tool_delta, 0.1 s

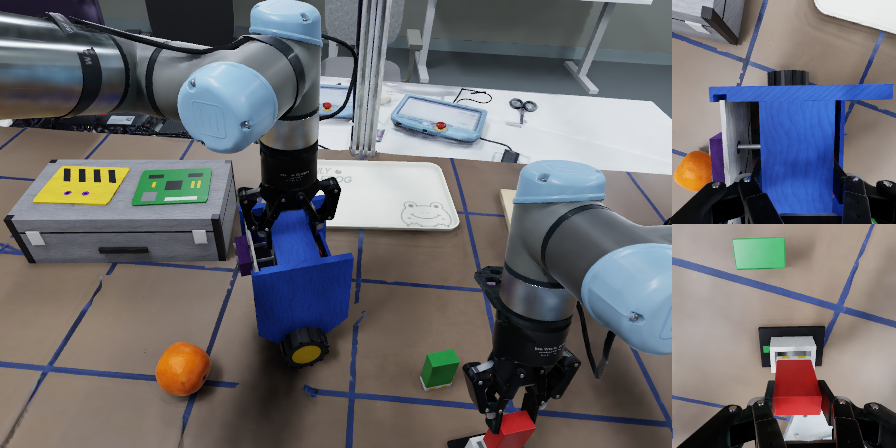R 239 532 255, 5 96 -28, 98 1 21, 45. L -51 453 488, -1 100 0, 96 1 26, 61. Camera 642, 3 65 76, 100 -4 0

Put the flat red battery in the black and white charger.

R501499507500500500460 L500500500500500500460
